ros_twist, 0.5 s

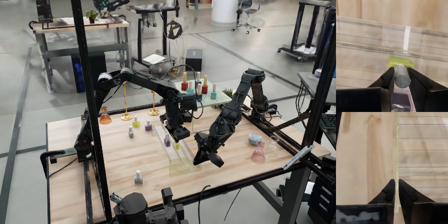R -250 41 53, 6 69 -72, 100 -9 0, 4. L -111 73 84, 0 -13 -99, -100 -7 1, 15. Camera -1062 483 789, 82 -32 -48, -37 -93 0

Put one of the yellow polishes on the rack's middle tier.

right_twist: {linear: {x: 0.000, y: 0.000, z: 0.000}, angular: {x: 0.00, y: 0.00, z: 0.00}}
right_gripper: {position: 0.000}
left_twist: {linear: {x: -0.002, y: 0.000, z: 0.002}, angular: {x: -0.01, y: 0.00, z: -0.01}}
left_gripper: {position: 0.032}
